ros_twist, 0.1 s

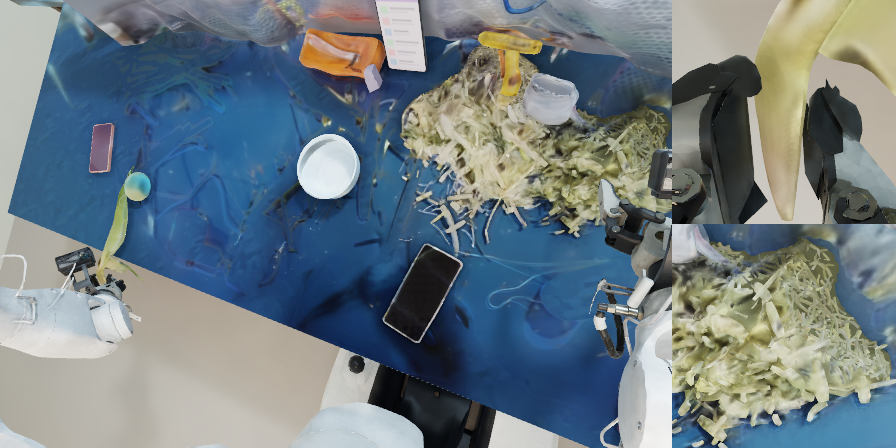R 463 -245 240, 82 11 -56, 14 -99 0, 120. L 50 757 54, 12 81 -58, 57 -53 -62, 14. Camera 333 -126 775, 0 41 -91, 26 -88 -40

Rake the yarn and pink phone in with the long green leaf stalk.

right_twist: {linear: {x: 0.000, y: 0.000, z: 0.000}, angular: {x: 0.00, y: 0.00, z: 0.00}}
right_gripper: {position: 0.120}
left_twist: {linear: {x: 0.048, y: -0.141, z: -0.006}, angular: {x: 0.00, y: 0.00, z: 0.00}}
left_gripper: {position: 0.000}
